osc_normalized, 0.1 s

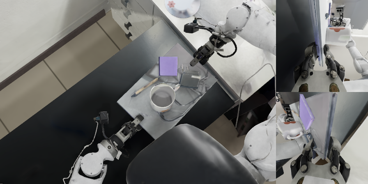R 347 -397 47, 1 70 -72, 8 -71 -69, 49. L 309 -89 31, 12 -98 -16, 3 -16 99, 15. Camera 174 28 1206, 18 -15 -97, -63 -78 0

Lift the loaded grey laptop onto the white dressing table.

[-0.015, -0.052, -0.001, -0.010, -0.010, -0.022, 0.27, -0.007, -0.053, 0.000, 0.003, -0.002, -0.017, 1.00]
